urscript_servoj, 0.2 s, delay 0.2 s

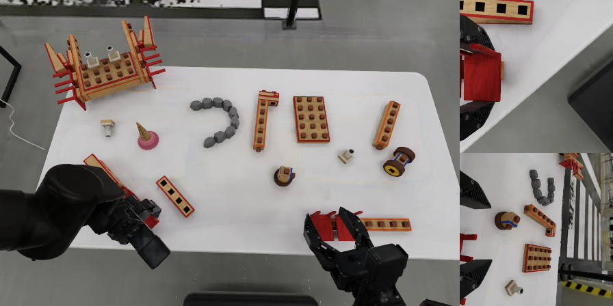R joints 22 -53 35 -142 -40 17 -47, 327 -125 123, 85 19 -50, 22 -98 0, 73. L joints 57 130 11 -124 4 19 -31, 308 309 30, 3 3 -100, -75 67 0, 66. Camera 213 86 740, 39 1 -92, 2 -100 0
servoj([0.3909, -0.9255, 0.6103, -2.4849, -0.7039, 0.2951, -0.8243]) # right
rq_move(75) # right
servoj([0.9864, 2.2615, 0.1947, -2.1705, 0.0661, 0.3235, -0.5492]) # left
rq_move(93) # left

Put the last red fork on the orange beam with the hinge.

rq_move(74) # right
servoj([1.0087, 2.2677, 0.2041, -2.1602, 0.0662, 0.3261, -0.5400]) # left
rq_move(194) # left
